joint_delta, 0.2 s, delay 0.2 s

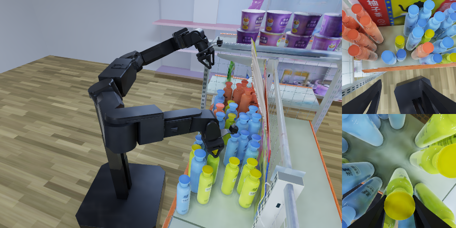R joints -109 59 113 -93 -101 -14 68, 603 -349 175, 23 7 -97, 30 -95 1, 39. L joints 109 -32 -79 105 87 57 -88, 587 103 375, 49 -16 -85, -31 -95 1, 57. Torso joints 40. Base. Camera 498 -961 770, -10 82 -56, 99 12 0

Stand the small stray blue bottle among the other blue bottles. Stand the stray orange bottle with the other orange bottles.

R500501499500500502498515 L500500500500500500500502 B500500500
